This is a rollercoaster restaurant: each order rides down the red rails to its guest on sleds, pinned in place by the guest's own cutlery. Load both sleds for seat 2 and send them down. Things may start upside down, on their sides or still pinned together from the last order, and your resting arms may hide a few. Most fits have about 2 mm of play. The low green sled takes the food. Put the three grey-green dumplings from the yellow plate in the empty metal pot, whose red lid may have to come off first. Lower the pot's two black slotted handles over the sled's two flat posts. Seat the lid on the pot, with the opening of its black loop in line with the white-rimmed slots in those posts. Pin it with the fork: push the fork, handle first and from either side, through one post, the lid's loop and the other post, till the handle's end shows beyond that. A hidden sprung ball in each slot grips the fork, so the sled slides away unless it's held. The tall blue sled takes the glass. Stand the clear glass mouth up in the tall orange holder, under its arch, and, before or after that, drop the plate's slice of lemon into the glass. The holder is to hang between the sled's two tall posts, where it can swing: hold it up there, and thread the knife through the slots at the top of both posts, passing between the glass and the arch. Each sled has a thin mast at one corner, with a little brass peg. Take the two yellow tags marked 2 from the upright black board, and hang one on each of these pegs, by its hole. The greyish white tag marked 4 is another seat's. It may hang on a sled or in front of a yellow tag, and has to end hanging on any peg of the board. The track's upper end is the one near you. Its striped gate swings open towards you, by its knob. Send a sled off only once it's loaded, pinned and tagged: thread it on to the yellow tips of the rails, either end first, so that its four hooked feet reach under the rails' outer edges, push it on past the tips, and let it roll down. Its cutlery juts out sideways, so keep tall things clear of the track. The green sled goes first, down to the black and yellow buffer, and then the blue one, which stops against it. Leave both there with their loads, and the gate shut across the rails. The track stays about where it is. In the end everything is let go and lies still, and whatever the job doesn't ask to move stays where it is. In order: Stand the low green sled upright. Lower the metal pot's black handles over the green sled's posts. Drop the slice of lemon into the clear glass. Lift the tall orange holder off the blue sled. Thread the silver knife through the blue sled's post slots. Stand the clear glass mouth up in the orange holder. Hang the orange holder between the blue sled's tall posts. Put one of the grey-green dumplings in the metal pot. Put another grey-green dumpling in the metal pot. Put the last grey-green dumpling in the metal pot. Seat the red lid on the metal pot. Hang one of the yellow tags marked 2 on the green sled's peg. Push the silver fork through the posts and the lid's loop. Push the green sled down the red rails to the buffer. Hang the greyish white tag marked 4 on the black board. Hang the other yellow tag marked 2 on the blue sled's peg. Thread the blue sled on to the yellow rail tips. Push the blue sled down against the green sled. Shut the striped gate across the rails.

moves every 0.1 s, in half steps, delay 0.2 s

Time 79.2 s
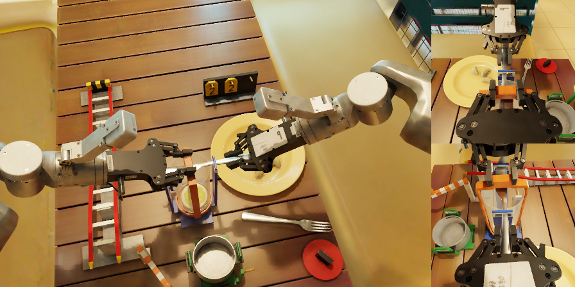C561 R503656331414549484482500598013e621614293 L485650328593529521521500402028e399622239

hold
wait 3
R500500500500500502520
R500500500500500502520
R500500502500500500516
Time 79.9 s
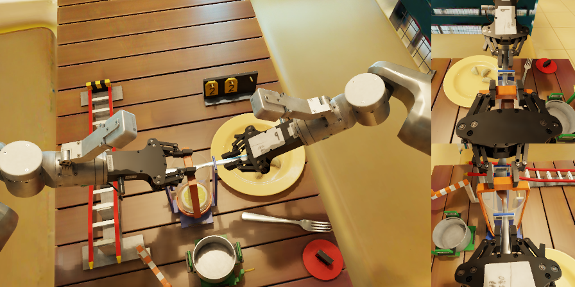C561 R502656330414548484481500598014e620614293 L485650328593529521521500402028e399622239

hold
R513472505
R527446508500502500500
R523456509
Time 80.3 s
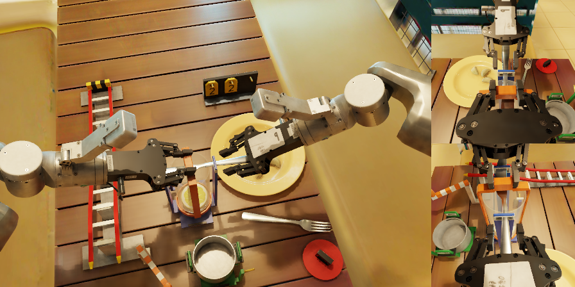C561 R502655330414548483481500598031e621614293 L485650328593529521521500402028e399622239

R536480512501508496500 L500496500
R558490515498514491500 L500492500
R573486522498516489500 L500488500
R546490514499510494500 L500490502
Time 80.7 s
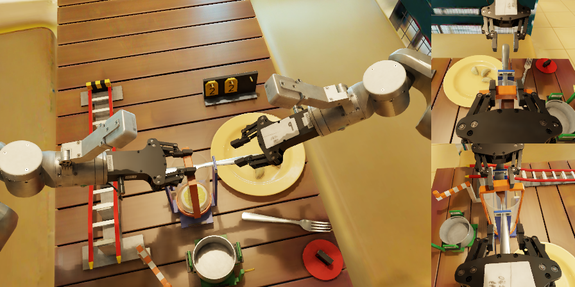C561 R509649332414550487485501599031e624611290 L485649328593529521521500402028e399622239

R542508513500514492500e523502472 L499486504500496500490
R553524518499522487500 L499482506500490500490
R551524518498522489500 L499482506502490498490
R537538518498522489500 L499488506502490498490
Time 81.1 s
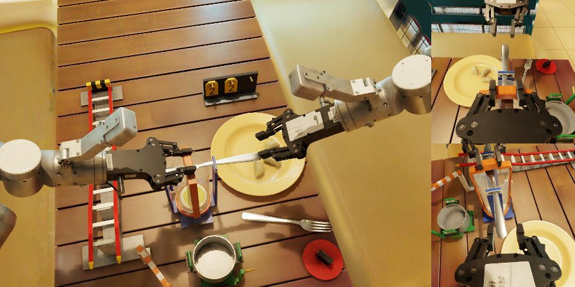C561 R519649335417556496496502600031e630609284 L485648329593530522524499403028e398621239

R528556523499526487500 L498492508500486498490
R523556515499520487500 L499492506500488498490
R515558514496518489500 L499494504500488498490
R511564523498522489500 L498496508500484500490
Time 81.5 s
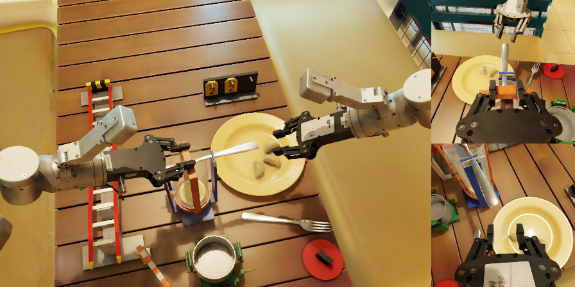C561 R527657340422562510514502599031e634610280 L484646330590530530532500405028e397620235

R507570522496522489500 L498496508500484500490
R504572519496520489500 L499494506502484498490
R505572522496520489500e486536509 L498494508502482498490
R507574522496520489500e484540509 L498496508500482498490
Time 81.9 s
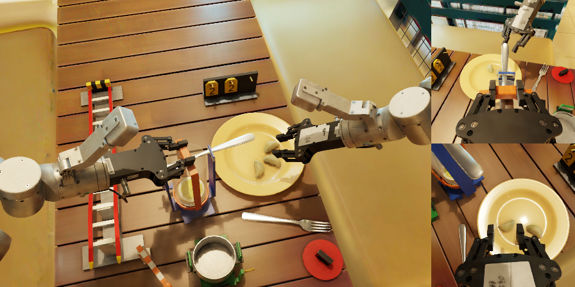C561 R529669346430568521530501595031e633613280 L484646332586530540542500409028e396619232

R503544513497512495500 L502496502500490498490
R504544511495510495500 L502496502500488500490
R511556525498518491500 L498494510502480500490
R511572523496520491500 L498494508502480498490
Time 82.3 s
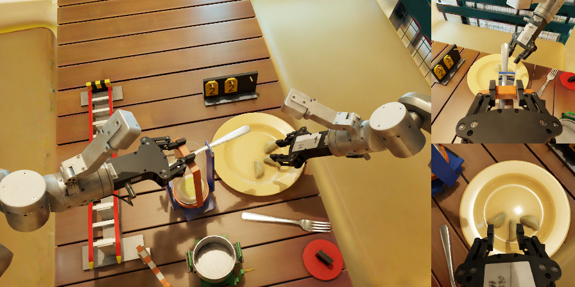C561 R530680350438573528541500591031e630618282 L483647333581530550552500415028e395618229

R506550510495512495500 L502496502500490498490
R502522500 L500496508500482498490
R500504498 L497494516502470500490
L499494512502468500490
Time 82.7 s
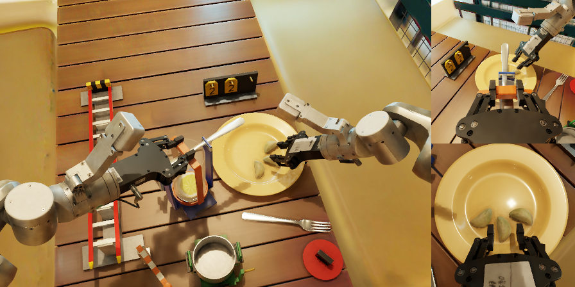C561 R532690354444576533550499586031e628622284 L482647335574530560563500422028e395617226

L501494513502466498490
L501494515502464498490
L506496511500466498490
L508496512500466498490
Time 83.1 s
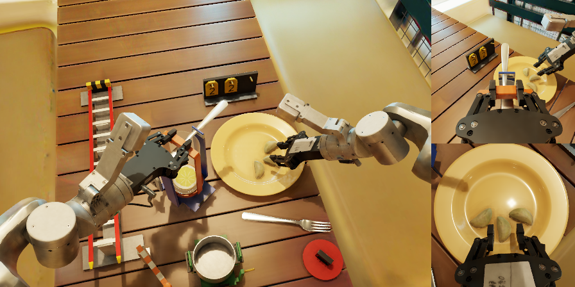C561 R532690354444576533550500586031e627622284 L480647339555530578581501442028e395618225

L507496514500466498490e520552529
L508496512500468498490e527560537
L507492514503466497490
L505490515502466498490
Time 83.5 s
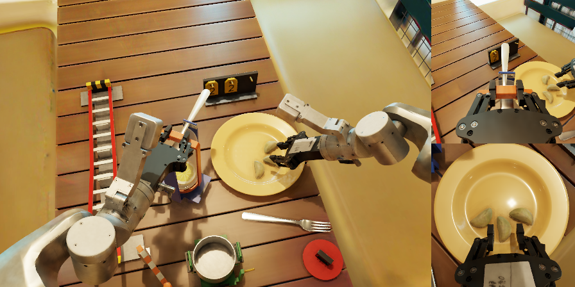C561 R532690354444576533550500586031e627622284 L478647343532531589594501466028e398625231

L509492514502466498490
L509494514502468498490
L509496516502468498490
L504498517502468498490
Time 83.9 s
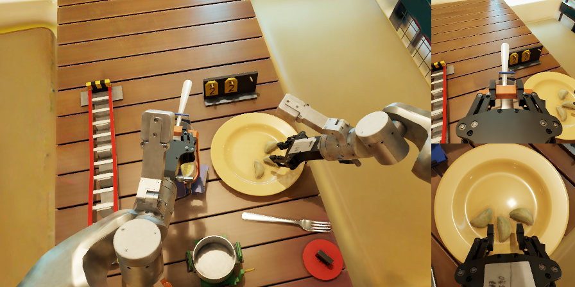C561 R532690354444576533550500586031e627622284 L477646346507531595600502492028e406637241

L504496517502470498490e577564540
L503496515502472498490e602590512
L501500515501470496490
L499508512499472496490
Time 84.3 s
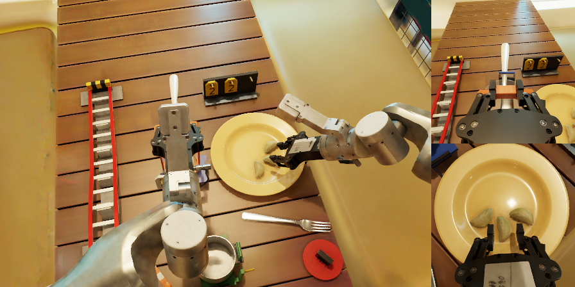C561 R532690354444576533550500586031e627622284 L477646349485529595599503515028e421649249

L498514508497472493490e641572472
L496510507499474496490e622548478
L501512506497478495490
L500510508498482498490
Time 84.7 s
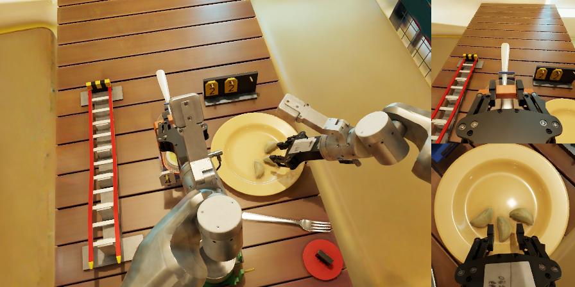C561 R532690354444576533550500586031e627622284 L476646352467528590594502534028e446666246

L498506508500484498490
L499512504500490500490e551510485
L500516500e538510478
L501520496
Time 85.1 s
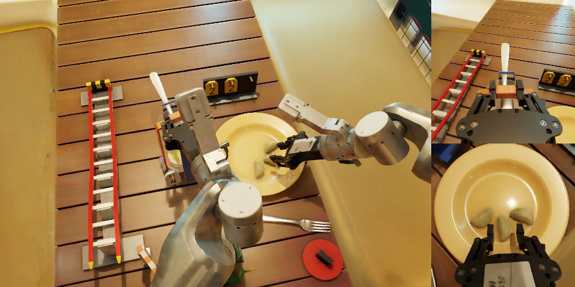C561 R532690354444576533550500586031e627622284 L476647353457529586589501545028e460669245

L498516498
L498514498
L498516498e521506478
L500514498e526506477
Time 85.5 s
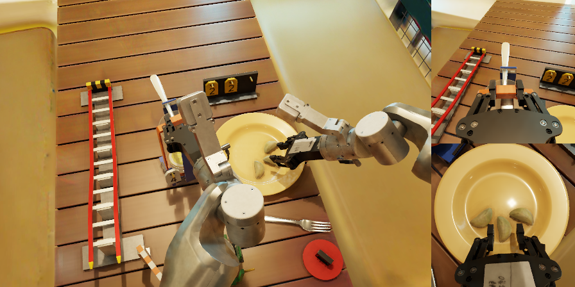C561 R532690354444576533550500586031e627622284 L476650353456529585589501546028e464670242

L501514496
L498504498
hold
hold
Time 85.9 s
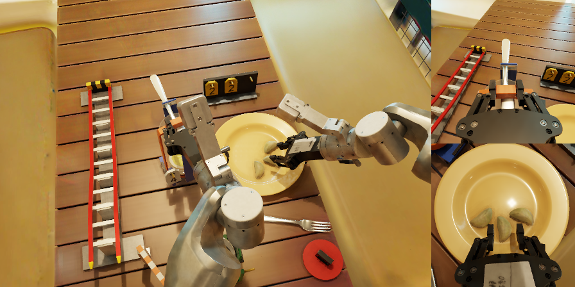C561 R532690354444576533550500586031e627622284 L476652353456529585589501546028e466671239

hold
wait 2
R495514503500500500508 L500500500500500500515
R493528503500500500508 L500500500500500500515
R493532503500500500506 L500500500500500500512
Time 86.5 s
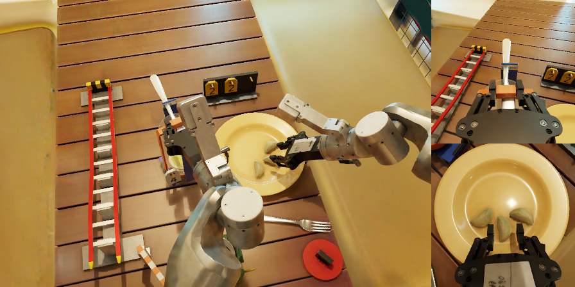C561 R532691354444576533551500586033e627622284 L476652353456529585589501546028e466671239

R494524501
R496518501 Le514502493
R496514501 Le516502491
R498514502 L502506498
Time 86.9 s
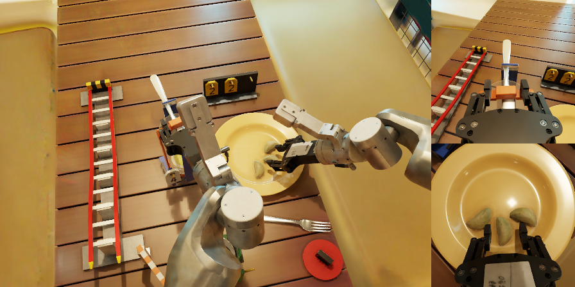C561 R531696354444576533551500586039e626624284 L476651353456528585589501546041e467671239

R498514502
R498514500
R498514500
R498508500
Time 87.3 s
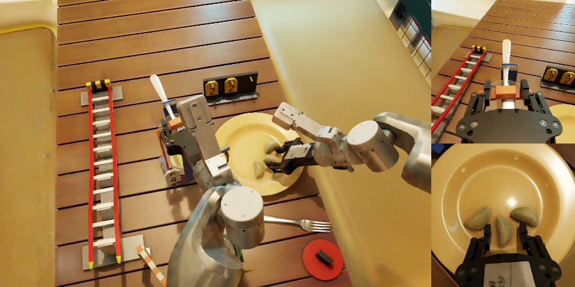C561 R531699355445576533551499586039e625625285 L476652353456529585589501546041e468671238

R498504500
R496500501
hold
hold
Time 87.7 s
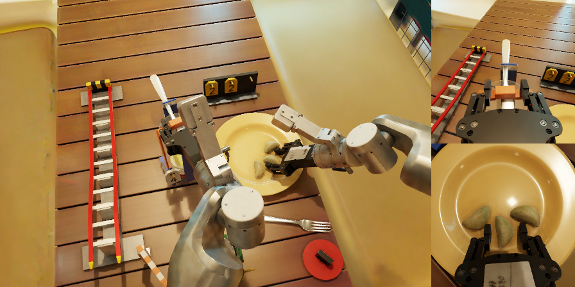C561 R531700355445576533551500586039e625626285 L476652353456529585589501546041e468671238

hold
hold
R500500500500500500472 L503486495500502500505
R500500500500500500472 L506472489500502500505
R500500500500500500482 L506464483498514498500
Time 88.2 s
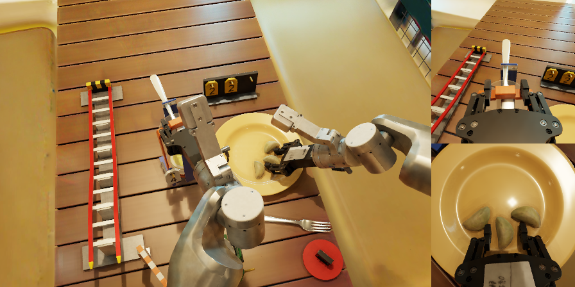C561 R531700355444576533551500586035e625626285 L476651353456529585589502546041e468671238

R500500500500500500490 L506464481496526499500
R500500500500500500490 L493474474498538502500
R500500500500500500490 L490488473496550501500
L476496468495550503500
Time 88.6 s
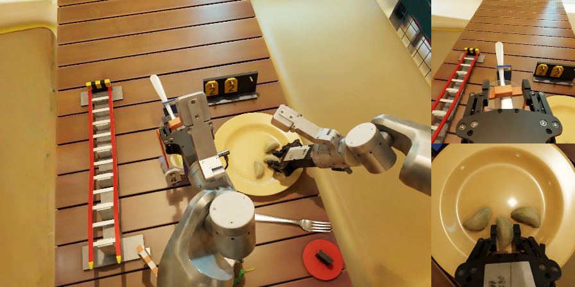C561 R531700355444576533551500586023e625626285 L479646350469532590595502532045e464671236

L470496467497546503500
L474500468498542502500
L473502472500540500500
L476506470500538500500e367424442
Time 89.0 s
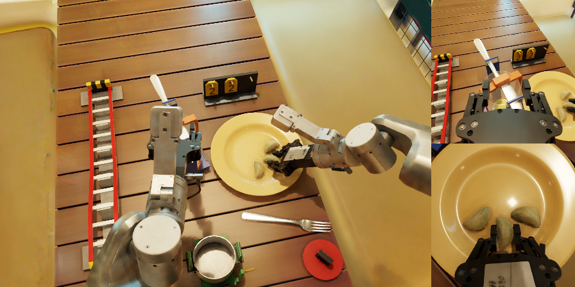C561 R531700355444576533551500586023e625626285 L478646344505535593600502494045e440668227

L472512467497538503500e380414443
L473520455496538507500
L467530446498536510500
L471540438495538511500
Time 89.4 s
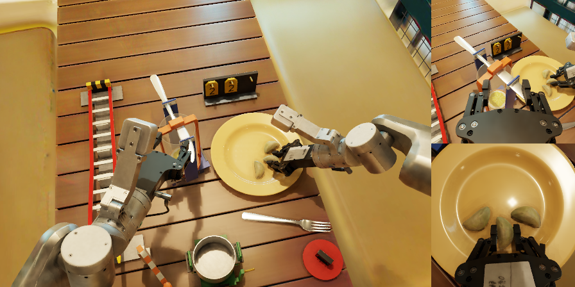C561 R531700355444576533551500586023e625626285 L476647337534536587593500464045e417654216

L473546437493538513500
L477548436492544510500
L482550433490550508500
L480544440490546506500
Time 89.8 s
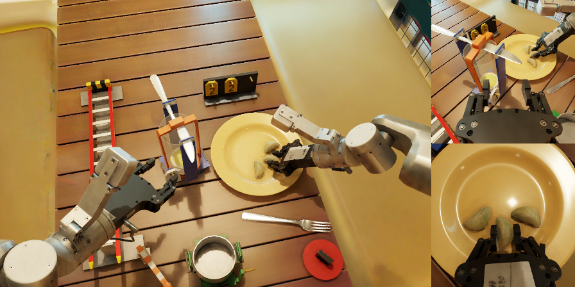C561 R531700355444576533551500586023e625626285 L472654324556540572578504437045e403635204

L485536446490542506500
L490522463495528505500
L494512480497516503500
L498506491498508502500
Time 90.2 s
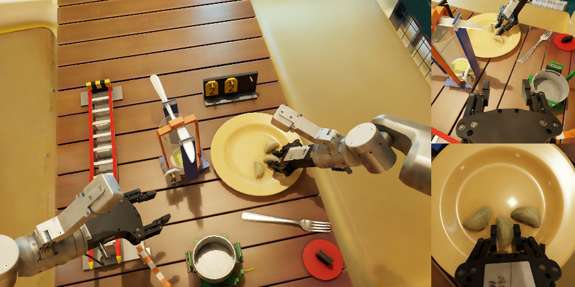C561 R531700355444576533551500586023e625626285 L470662311575546548554501416045e398623204

L498500500
hold
hold
hold
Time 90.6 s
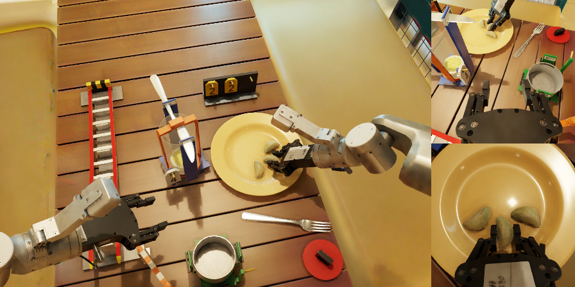C561 R531700355444576533551500586023e625626285 L470663310577547543549500413045e397622205

R500488500
R500478500
R493454486500500498490
R485438474
R466438449499498496490
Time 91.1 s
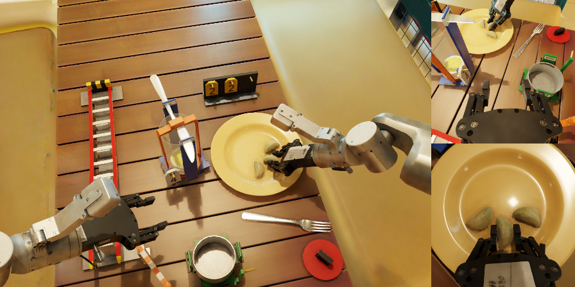C561 R531698353445577532551500586023e625625285 L470663310576548543549501413045e397622205

R458450431497498493490
R444460418497498493490
R439466413495498493490
R434472408495498493490
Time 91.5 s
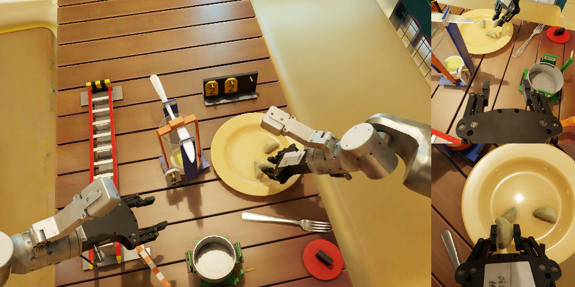C561 R525688343449580531551499586023e626624285 L470663310577548543549501413045e397622205

R434472410495498493490e458538522
R432476407495496495490
R432476409497496495490
R436480408495498495490
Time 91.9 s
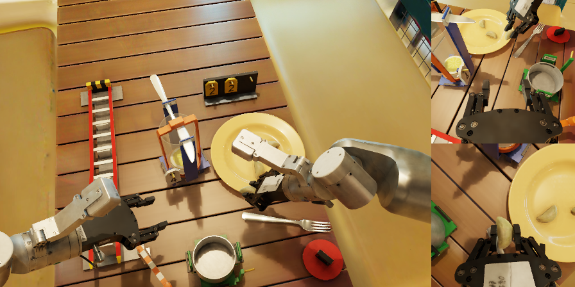C561 R513683325455584529552499585023e619629289 L470663310577548543549501413045e397622205

R437482406495496495490e430492548
R447494417497496495490e437482545
R457504427501496494490
R471528445
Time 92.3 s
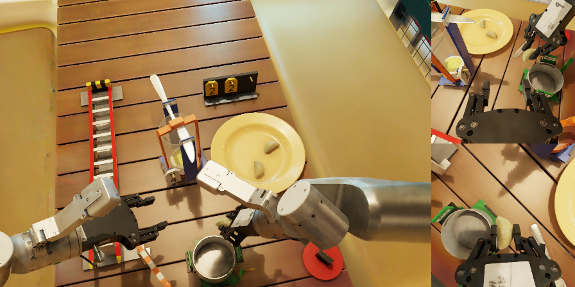C561 R501680307458587525552501585022e607633295 L470663310577548543549501413045e397622205

R478544460e475504509
R493546478e490494506
R499536496
R502518502
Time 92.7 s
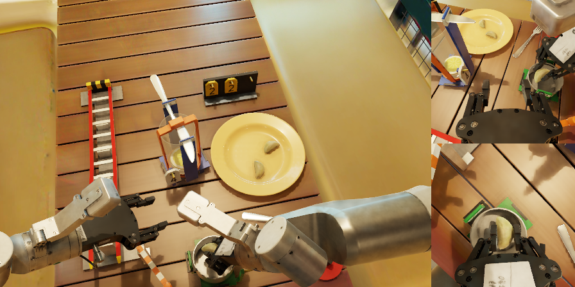C561 R495685297459588525551500586022e599633299 L470663310577548543549501413045e397622205

R502508498
hold
hold
R500500498498498500514
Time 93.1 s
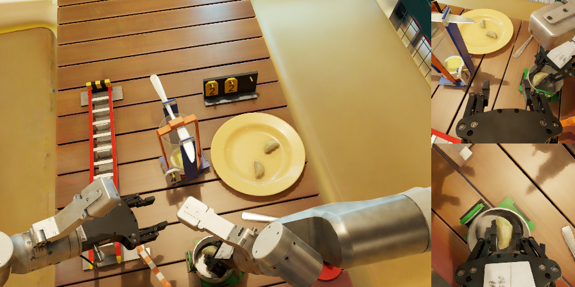C561 R495689297459588525551499586022e599633299 L470663310577548543549501413045e397622205

R500500498498498500508
R507462508500504500505
R513424515502506500500e505440524
R523444552507518506500e528444512
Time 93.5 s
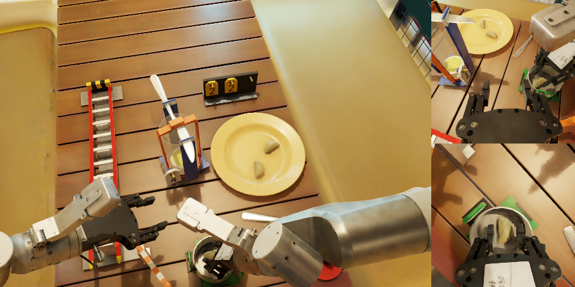C561 R495688297460589523550500586031e599632299 L470663310577548543549501413045e397622205

R540486589513530507500
R555518592509534504500
R556526590507536506500
R553528592507536506500
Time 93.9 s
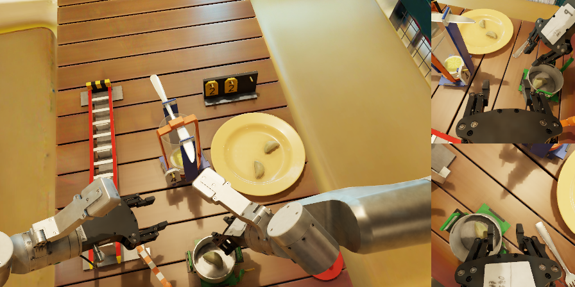C561 R501680309461585535563498577030e604625300 L470663310577548543549501413045e397622205

R553528592505536505500e531498482
R553526592507536508500e526498485
R555526592509536506500
R553526585505534505500
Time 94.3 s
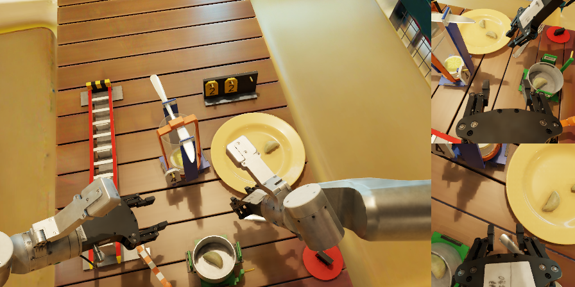C561 R511685328467581549581498558030e611626296 L470663310577548543549501413045e397622205

R546524578505530505500
R532516558505522503500
R521512535502514502500
R509504516
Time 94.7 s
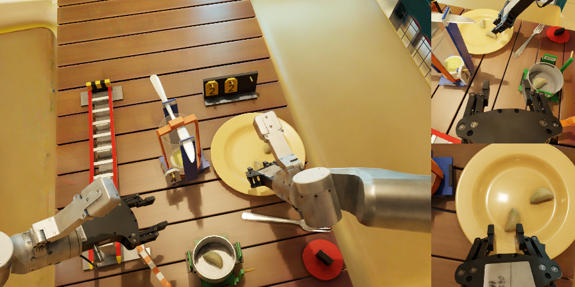C561 R521690344477577559593499538030e614627294 L470663310577548543549501413045e397622205

R501500504
hold
hold
R497514505500500500509
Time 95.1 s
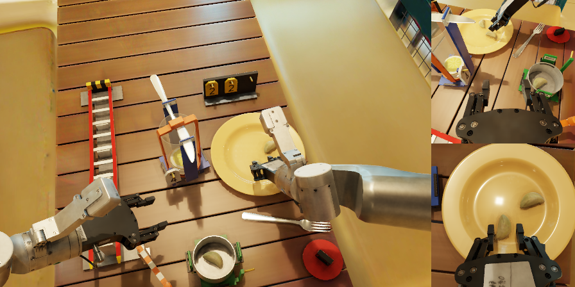C561 R523691348479577561594499534030e614628293 L470663310577548543549501413045e397622205

R496526509500500500509
R497532505498500500507
R497526503
R498520502
R498516500
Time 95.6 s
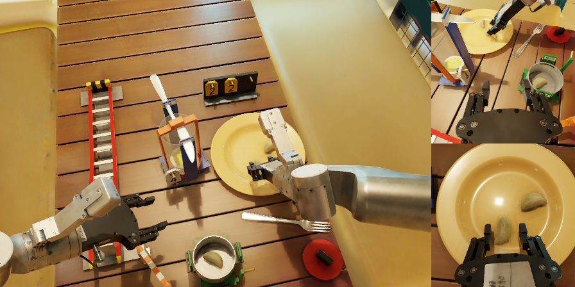C561 R523695349479577561594499533039e613629293 L470663310577548543549501413045e397622205

R498516498
R498516498
R498516498
R497516497
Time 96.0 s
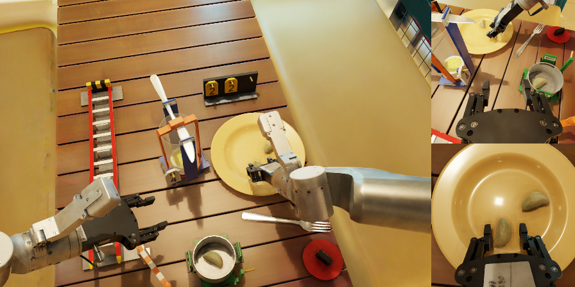C561 R523698350479577561594499533040e612630293 L470663310577548543549501413045e397622205

R497510497
R498504498
hold
hold
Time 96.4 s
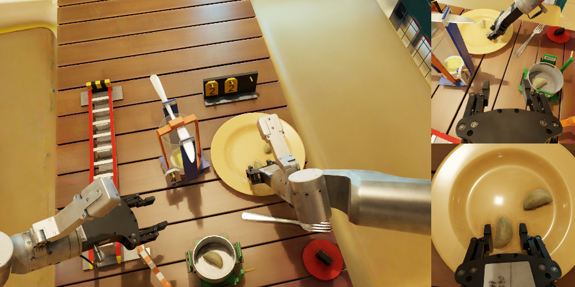C561 R522700350479577561594499533040e612631293 L470663310577548543549501413045e397622205

R498500500500498500472
R498500500500498500472
R500500500500500500481
R500500500500500500489
